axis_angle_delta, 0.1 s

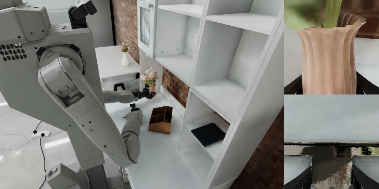R 382 169 21, 12 61 -78, 99 -17 1, 56. L 655 380 86, 96 22 -14, 22 -97 -1, 67. Camera 76 -779 940, 31 77 -56, 93 -37 0

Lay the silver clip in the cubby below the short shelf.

right position: -0.3 0.1 0.0; rotation: -0.60 0.49 0.63 0.2; gripper: 1.5
left position: 0.0 0.0 0.0; gripper: 6.0
